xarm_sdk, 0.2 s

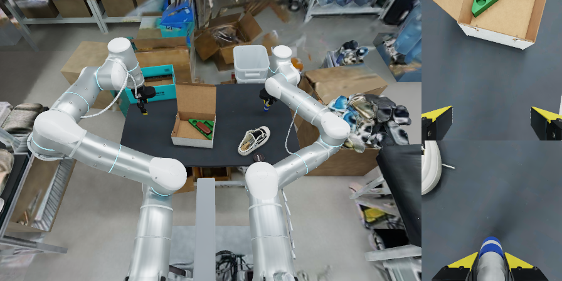R 904 -381 103, 0 1 -100, 86 51 0, 27. L 739 392 270, 0 0 -100, -99 -12 0, 85. Camera -117 -18 1266, 53 2 -85, 0 -100 -2
right.set_servo_cartesian([904.0, -381.1, 102.9, 179.9, -0.4, 120.4])
right.set_gripper_position(267)
left.set_servo_cartesian([738.8, 392.4, 270.0, -179.9, 0.2, -83.0])
left.set_gripper_position(844)

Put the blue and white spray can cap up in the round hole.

right.set_servo_cartesian([897.3, -370.9, 115.7, 179.6, -0.1, 121.9])
right.set_gripper_position(0)
left.set_servo_cartesian([738.8, 392.4, 270.0, -180.0, 0.1, -82.9])
left.set_gripper_position(847)
